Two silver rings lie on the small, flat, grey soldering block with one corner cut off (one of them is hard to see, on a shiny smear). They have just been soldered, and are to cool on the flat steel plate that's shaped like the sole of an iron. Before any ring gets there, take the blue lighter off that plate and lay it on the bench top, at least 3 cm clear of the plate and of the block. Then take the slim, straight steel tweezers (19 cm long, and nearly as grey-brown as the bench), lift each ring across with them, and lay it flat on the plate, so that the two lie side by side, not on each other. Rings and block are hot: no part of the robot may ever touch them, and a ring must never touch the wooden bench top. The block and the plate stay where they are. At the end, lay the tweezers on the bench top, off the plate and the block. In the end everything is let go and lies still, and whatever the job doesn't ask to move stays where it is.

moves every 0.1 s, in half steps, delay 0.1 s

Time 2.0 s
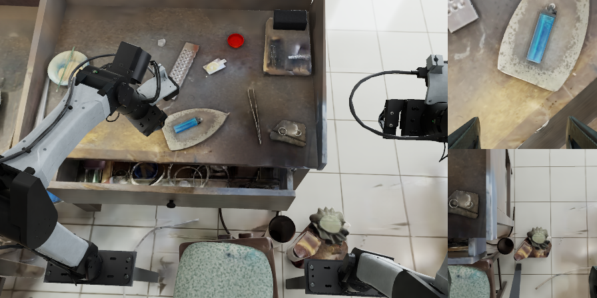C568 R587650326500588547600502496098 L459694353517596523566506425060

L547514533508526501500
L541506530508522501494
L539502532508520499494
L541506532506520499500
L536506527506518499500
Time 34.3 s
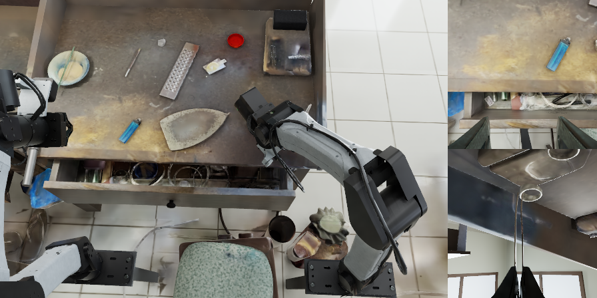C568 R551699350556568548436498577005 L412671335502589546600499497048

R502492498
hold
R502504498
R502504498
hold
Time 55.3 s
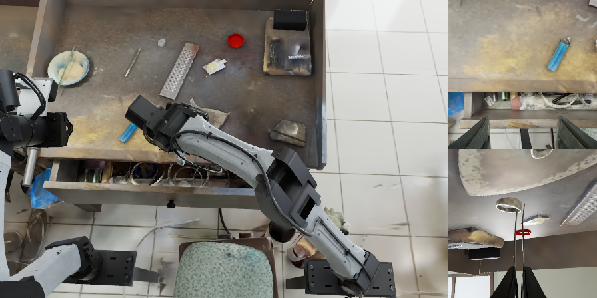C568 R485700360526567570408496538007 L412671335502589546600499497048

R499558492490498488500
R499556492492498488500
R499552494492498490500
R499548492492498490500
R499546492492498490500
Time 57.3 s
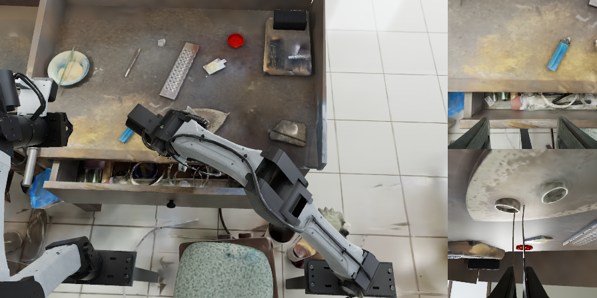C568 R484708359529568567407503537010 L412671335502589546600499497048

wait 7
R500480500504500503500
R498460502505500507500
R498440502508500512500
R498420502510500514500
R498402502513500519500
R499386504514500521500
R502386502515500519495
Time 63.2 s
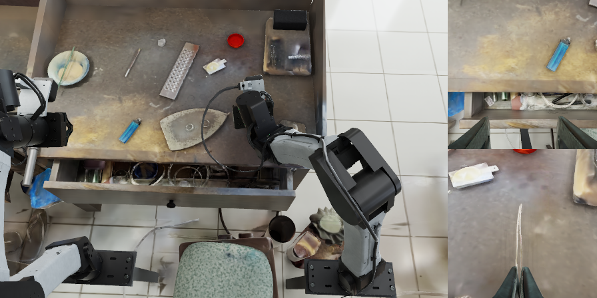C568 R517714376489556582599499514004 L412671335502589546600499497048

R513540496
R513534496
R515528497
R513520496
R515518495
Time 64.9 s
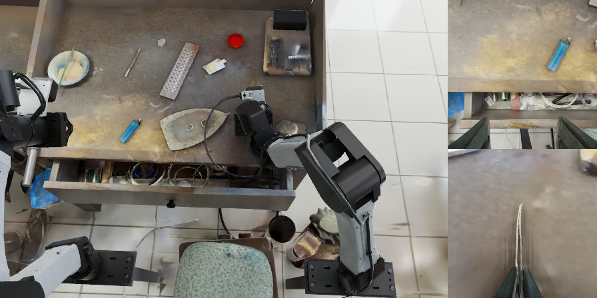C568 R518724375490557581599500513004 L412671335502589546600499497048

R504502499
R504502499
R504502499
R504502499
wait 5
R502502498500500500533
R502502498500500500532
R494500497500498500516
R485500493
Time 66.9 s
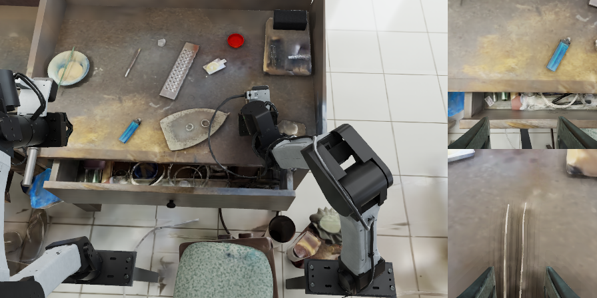C568 R521720375489555583599502512036 L412671335502589546600499497048

R483336525533500518500
R486378522526500513500
R487412518519500510500
R489436516515500507500
R489440516515500507500
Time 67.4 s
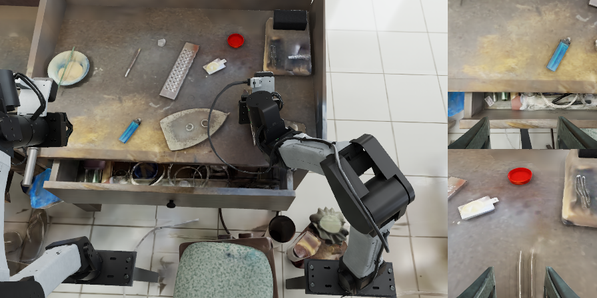C568 R519704376486545588599507512036 L412671335502589546600499497048

R489440516515500507500
R489440516515500507500
R489442516513500506500
R489450514511502506500
R492468511508502503500
R497490504
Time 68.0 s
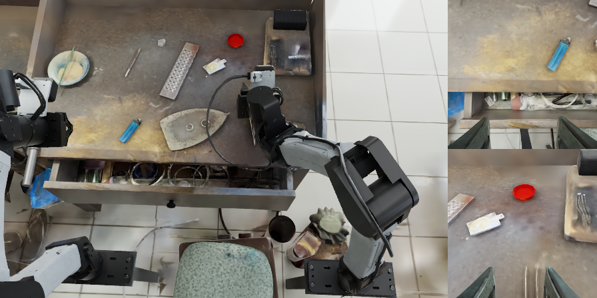C568 R518697378484540590599510513036 L412671335502589546600499497048

hold
hold
hold
hold
hold
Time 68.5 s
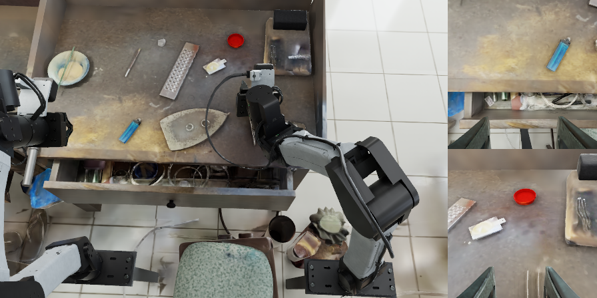C568 R518696378485540591599510512036 L412671335502589546600499497048

hold
hold
hold
hold
hold
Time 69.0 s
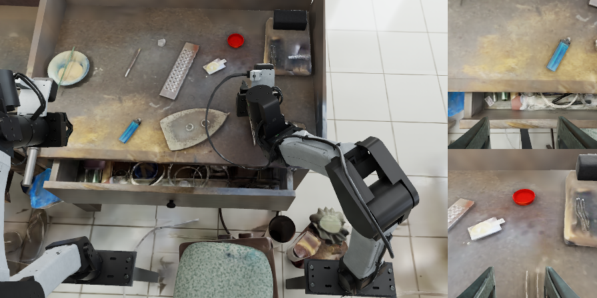C568 R518696379485539591599509512036 L412671335502589546600499497048

hold
hold
hold
hold
hold
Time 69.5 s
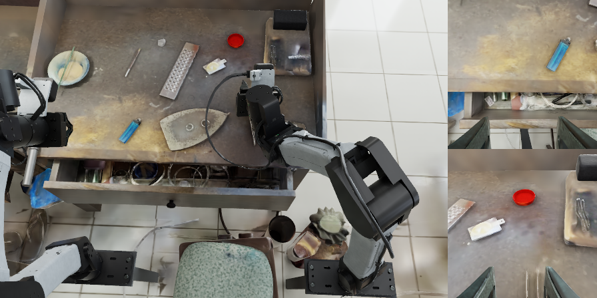C568 R518696379485539591599509512036 L412671335502589546600499497048

hold
hold
hold
hold
hold
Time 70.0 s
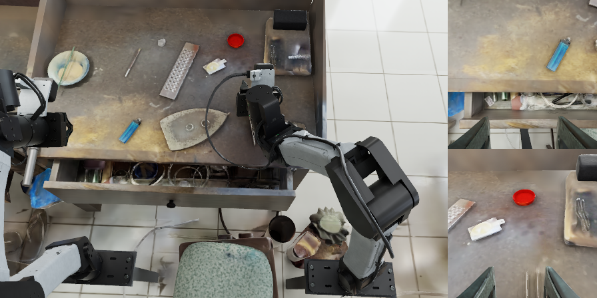C568 R518696379485539591599509512036 L412671335502589546600499497048

done
